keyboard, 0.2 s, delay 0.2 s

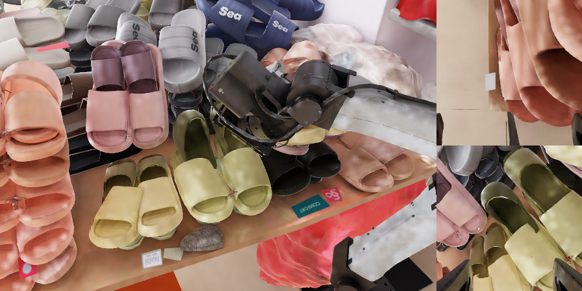R 36 419 555, -25 60 76, 80 57 -19, 62. L -467 427 391, -15 89 42, 93 -3 38, 98. Camera 729, 0 65 76, 100 0 0

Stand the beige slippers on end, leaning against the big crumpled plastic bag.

R> d24 f2 w8 k1 l1
